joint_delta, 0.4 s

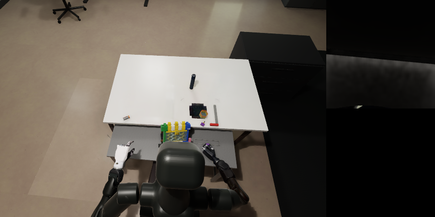R joints -8 -36 31 21 -144 19 -30, 429 -282 -61, 93 -11 -34, 8 99 -9, 23, tips -10 87 172, -11 130 186, -17 88 124, -37 96 123, -56 103 119. L joints 21 35 2 -41 40 6 7, 306 261 162, 73 -44 -53, 62 10 77, 45, tips -11 88 166, -12 156 169, 6 108 114, 22 106 114, 43 109 112. Camera -90 49 1281, 53 3 -85, 6 -100 1

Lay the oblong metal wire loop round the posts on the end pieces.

R501500496497501496502477i500500500r500500500 L500500500500500500500505t500501500i500500500
